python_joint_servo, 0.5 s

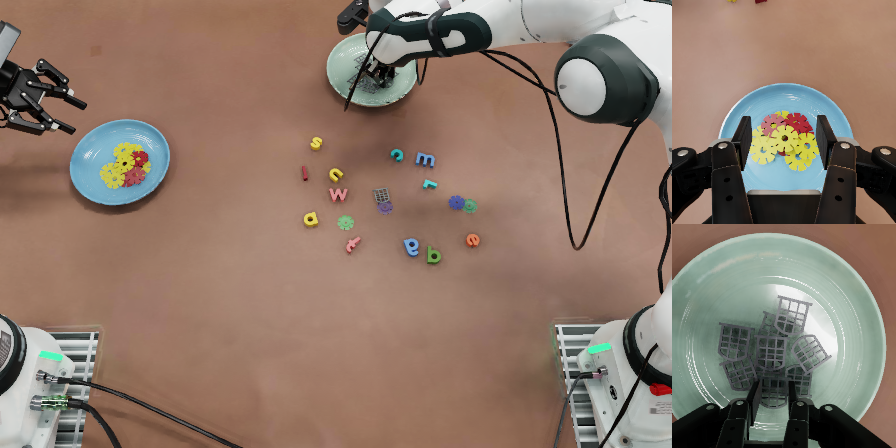R joints 24 54 12 -78 -17 131 -8, 621 -133 23, 3 -2 -100, 76 -65 4, 30. L joints 66 20 -52 -135 -35 117 139, 429 456 163, -17 -77 -62, -98 22 0, 53. Camera -214 -5 1083, 42 -1 -91, -2 -100 0
right.servo_j([0.410, 0.944, 0.217, -1.354, -0.289, 2.278, -0.134])
right.gripper.move(0.030)
left.servo_j([1.153, 0.352, -0.905, -2.348, -0.608, 2.034, 2.421])
left.gripper.move(0.053)

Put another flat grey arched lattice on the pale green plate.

right.servo_j([0.409, 0.950, 0.226, -1.318, -0.239, 2.237, -0.151])
right.gripper.move(0.044)
